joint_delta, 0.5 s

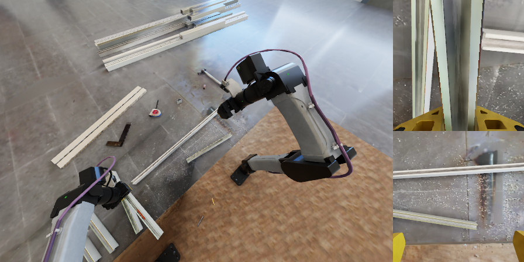R joints -13 77 97 -84 -5 -11, 269 -361 314, 44 -1 -90, -3 -100 0, 92. L joints -12 107 84 -68 0 -20, 336 239 108, 0 0 -100, 13 -99 -1, 18. Camera 128 -32 729, 32 -30 -90, -68 -74 0

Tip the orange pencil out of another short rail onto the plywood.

R500500500500500500501 L361340342623398310482
